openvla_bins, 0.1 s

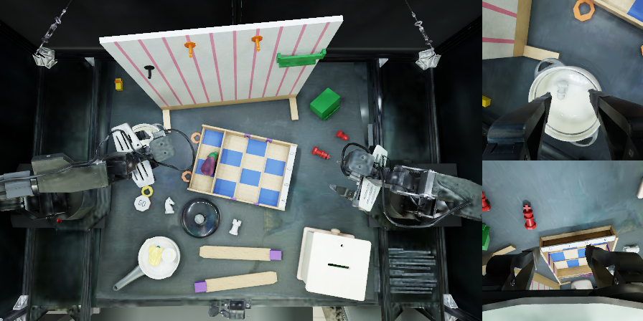R 254 37 726, -55 -6 83, -37 91 -18, 59. L -236 -38 747, 18 -29 94, 34 92 22, 37. Camera 855, 1 -11 -99

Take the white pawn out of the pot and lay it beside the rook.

128 128 128 128 128 128 255 122 125 132 126 123 134 161
